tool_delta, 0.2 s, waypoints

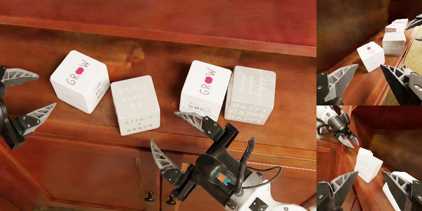R 16 626 277, -71 12 70, 63 -34 70, 69. L -206 607 342, 63 51 59, 56 22 -80, 65. Camera 681, 0 88 47, 100 0 0

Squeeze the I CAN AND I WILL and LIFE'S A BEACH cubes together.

R495499509498496497499 L496498509496494503499
